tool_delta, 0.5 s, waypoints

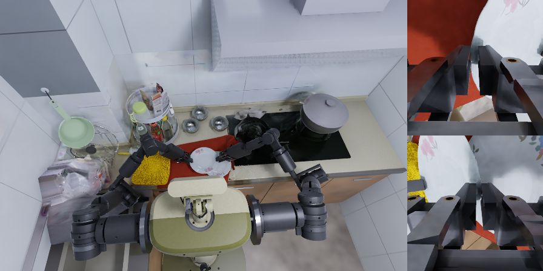R 80 1203 599, -66 75 4, 75 66 -3, 5. L -96 1204 591, 55 83 7, 82 -56 11, 8. Camera 1278, -1 84 54, 100 1 0

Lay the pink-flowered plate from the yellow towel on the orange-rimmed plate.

R505558465501497498495 L490549547499502498492
